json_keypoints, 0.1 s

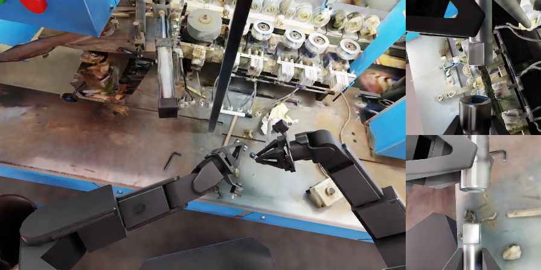R 411 -174 178, 11 82 -57, 83 -39 -40, 14. L 449 -114 201, 54 -84 -2, 30 22 -93, 22. Camera 230 88 766, 42 -16 -89, -18 -98 9
{"right": {"points": [397.4, -271.7, 245.9, 396.7, -167.1, 184.7, 424.6, -180.4, 171.1]}, "left": {"points": [383.7, -12.8, 203.9, 454.9, -109.1, 181.8, 442.6, -118.1, 220.5]}}

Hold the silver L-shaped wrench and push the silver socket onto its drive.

{"right": {"points": [397.3, -271.7, 246.2, 402.4, -170.0, 182.0, 418.9, -177.8, 174.0]}, "left": {"points": [377.0, -17.7, 198.0, 444.7, -116.7, 186.9, 438.6, -120.8, 205.5]}}
